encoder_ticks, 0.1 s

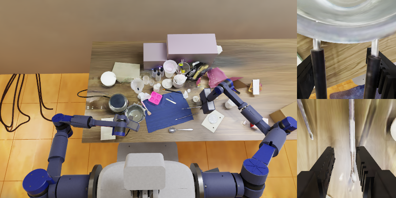R joints -43 44 31 -89 67 84 -60, 471 -387 28, -2 10 -99, 100 9 -1, 20. L joints 29 81 -4 -110 -58 97 -73, 330 110 96, 8 -4 -100, -41 -91 0, 39. Camera 57 -12 1310, 35 0 -94, -2 -100 0
1557,2551,2401,1040,2811,3006,1367,20,2376,2966,2000,794,1390,3154,1217,39

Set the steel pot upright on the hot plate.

1558,2549,2402,1037,2809,3004,1369,19,2399,2971,1928,815,1422,3195,1271,0
